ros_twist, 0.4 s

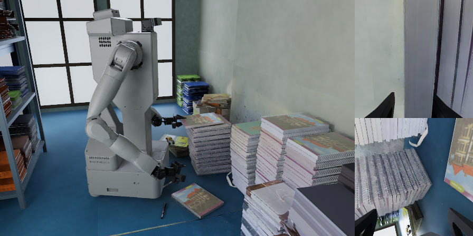R 331 -209 246, 62 69 -38, -25 -28 -93, 82. L 311 240 430, 99 16 1, 1 0 -100, 38. Camera 447 -1693 1159, -9 93 -34, 99 10 0

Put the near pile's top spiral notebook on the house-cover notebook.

right_twist: {linear: {x: 0.009, y: 0.117, z: 0.231}, angular: {x: 0.23, y: -0.17, z: 0.14}}
right_gripper: {position: 0.075}
left_twist: {linear: {x: -0.001, y: 0.000, z: -0.004}, angular: {x: 0.00, y: 0.02, z: 0.00}}
left_gripper: {position: 0.000}
